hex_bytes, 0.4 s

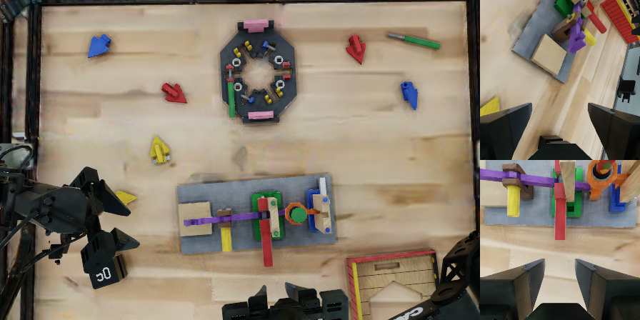R 35 749 -173, -14 94 31, 99 11 11, 33. L -215 762 -74, 62 73 -30, 39 -61 -69, 68. Camera 870, -3 100 5, 100 3 0

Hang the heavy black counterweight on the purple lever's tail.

80080080080080080094B6E77827E97AB6454DD258
